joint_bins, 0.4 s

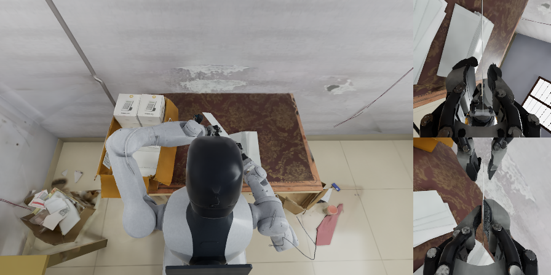R joints 79 61 -97 -129 -112 -16 4, 427 -131 215, 85 53 0, 36 -57 74, 1. L joints 144 70 -145 -99 -119 13 6, 476 -79 233, 39 -63 -67, 36 -57 74, 13. Camera -110 22 1267, 47 -3 -88, -2 -100 2

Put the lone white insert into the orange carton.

128 128 128 128 128 128 128 85 128 128 128 128 128 128 128 0
